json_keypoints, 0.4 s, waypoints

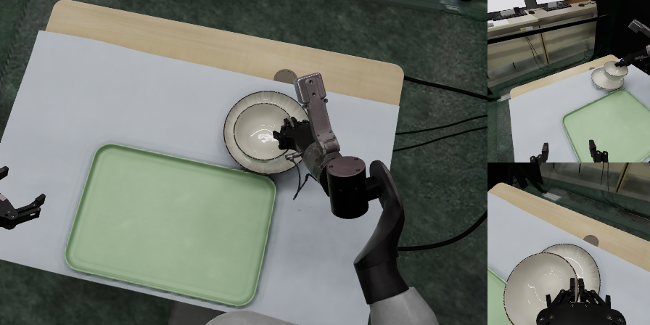R 506 43 113, 59 41 -69, 51 -86 -7, 6. L 254 443 248, 74 -30 -60, -39 -92 -3, 71. Camera 103 43 1183, 28 6 -96, 22 -98 0
{"right": {"points": [434.9, -6.8, 195.7, 499.3, 53.9, 113.5, 512.6, 31.4, 111.6]}, "left": {"points": [164.9, 479.0, 320.0, 236.0, 401.7, 246.4, 271.4, 485.1, 248.8]}}

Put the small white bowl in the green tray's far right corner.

{"right": {"points": [357.6, 1.3, 184.9, 416.6, 66.3, 102.5, 428.7, 50.4, 101.0]}}
